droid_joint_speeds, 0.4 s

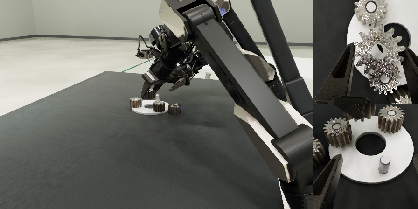R joints 7 98 -23 -74 47 -26, 358 -150 63, 44 85 -30, 88 -47 -3, 77. L joints -59 119 -100 13 36 -11, 387 -50 74, 56 -24 -79, -39 -92 0, 50. Camera 99 760 332, 29 -90 -34, -95 -30 0

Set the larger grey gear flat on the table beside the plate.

[0.99, -0.17, 0.33, -0.08, -1.79, 0.32, 0.23, 0.39, -0.57, 1.14, -0.68, -0.34, 0.22, 0.93]
